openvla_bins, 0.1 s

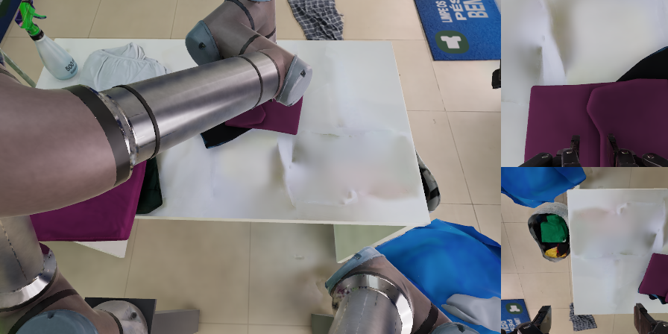R 386 -121 422, 2 -4 100, -100 -3 2, 88. L 35 -189 801, 10 42 90, -98 -9 15, 32. Camera 749, -2 -41 -91

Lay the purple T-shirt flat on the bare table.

128 128 128 128 128 128 255 128 128 129 128 128 128 92
